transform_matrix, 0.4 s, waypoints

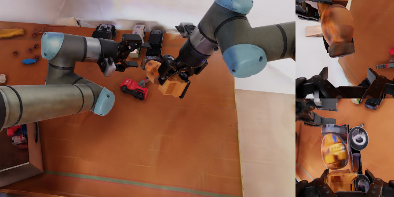R 456 -39 210, -4 43 -90, 39 -83 -40, 78. L 571 57 196, 33 -79 -52, -17 49 -85, 86. Camera -7 -16 856, 52 7 -85, 4 -100 -5
right matrix: 0.920 0.390 -0.035 0.456 0.367 -0.827 0.426 -0.039 0.137 -0.405 -0.904 0.210; gripper: 0.078
left matrix: -0.928 -0.167 0.332 0.571 -0.371 0.495 -0.786 0.057 -0.033 -0.853 -0.521 0.196; gripper: 0.086

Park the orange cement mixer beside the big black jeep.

right matrix: 0.920 0.390 -0.035 0.455 0.367 -0.827 0.426 -0.039 0.138 -0.404 -0.904 0.210; gripper: 0.038
left matrix: -0.945 -0.259 0.200 0.478 -0.276 0.304 -0.912 0.037 0.176 -0.917 -0.359 0.224; gripper: 0.085
